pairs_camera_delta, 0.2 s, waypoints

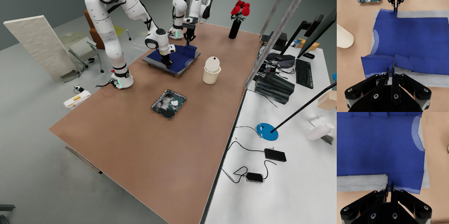R -4 -426 1265, 16 42 90, 81 47 -36, 12. L 199 -699 1363, -14 79 60, -84 -42 35, 12. Camera 862, -2 -59 -81

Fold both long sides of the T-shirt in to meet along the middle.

R: rotation rx=-0.1 ry=+0.0 rz=+0.1 grip=-12 | L: position x=-26 y=+20 z=-29 rotation rx=-1.9 ry=-2.3 rz=+1.9 grip=-12
